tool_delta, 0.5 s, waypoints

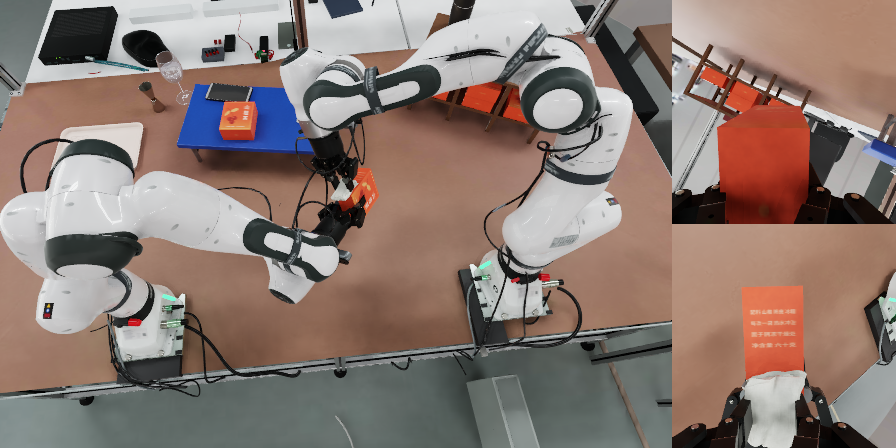R 2 873 530, 30 88 -36, 82 -43 -37, 37. L 32 937 526, 50 20 84, -82 43 38, 50. Camera 1136, -2 90 43, 100 2 0

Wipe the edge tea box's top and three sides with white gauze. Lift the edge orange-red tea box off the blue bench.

R499501501501500500463 L496500498500499499460
